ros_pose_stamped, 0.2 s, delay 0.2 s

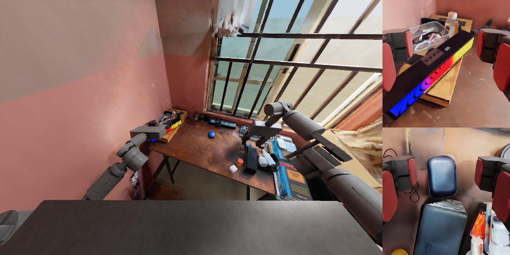R 734 -516 56, 24 -5 -97, -20 -98 0, 102. L 795 238 235, 90 -9 -43, -10 -100 1, 106. Base. Head 0 43. Camera 134 -1 795, 73 0 -68, 0 -100 0
right_pose: {position: {x: 0.7341, y: -0.5165, z: 0.0558}, orientation: {x: 0.987, y: -0.098, z: 0.123, w: 0.011}}
right_gripper: {position: 0.1018}
left_pose: {position: {x: 0.7950, y: 0.2378, z: 0.2351}, orientation: {x: 0.845, y: -0.038, z: 0.533, w: 0.029}}
left_gripper: {position: 0.1060}
base: {forward: 0.0000, left: 0.0000, turn_left: 0.000}
head: {pan: 0.000, tilt: 0.749}

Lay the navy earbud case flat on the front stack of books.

right_pose: {position: {x: 0.7328, y: -0.5159, z: 0.0538}, orientation: {x: 0.988, y: -0.095, z: 0.123, w: 0.010}}
right_gripper: {position: 0.0962}
left_pose: {position: {x: 0.7950, y: 0.2376, z: 0.2349}, orientation: {x: 0.845, y: -0.039, z: 0.533, w: 0.030}}
head: {pan: 0.000, tilt: 0.748}
